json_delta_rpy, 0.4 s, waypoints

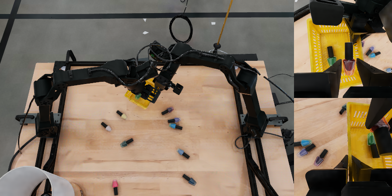R 152 -28 112, -42 41 -81, 50 85 17, 2. L 129 22 164, 18 -32 -93, -59 -79 16, 26. Camera -294 1 1034, 41 1 -91, 0 -100 -1

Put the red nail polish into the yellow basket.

{"right": {"position": {"x": -0.1, "y": 0.0, "z": -0.1}, "rotation": {"roll": 0.1, "pitch": 0.0, "yaw": 0.0}, "grip": 0.00}, "left": {"position": {"x": -0.3, "y": -0.2, "z": -26.9}, "rotation": {"roll": -0.1, "pitch": 0.1, "yaw": 0.1}, "grip": 0.00}}
